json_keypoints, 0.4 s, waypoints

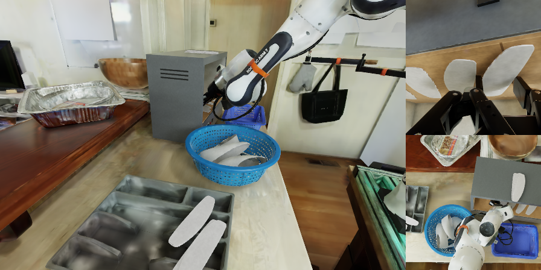R 768 -204 114, 68 -18 -71, 24 97 -2, 39. Camera 403 608 401, 35 -83 -44, -92 -40 4
{"arm": {"points": [685.6, -182.1, 198.6, 760.5, -233.0, 114.5, 774.7, -175.3, 113.2]}}

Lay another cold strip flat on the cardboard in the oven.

{"arm": {"points": [691.1, -175.9, 201.8, 769.3, -220.9, 119.0, 781.2, -174.0, 118.9]}}
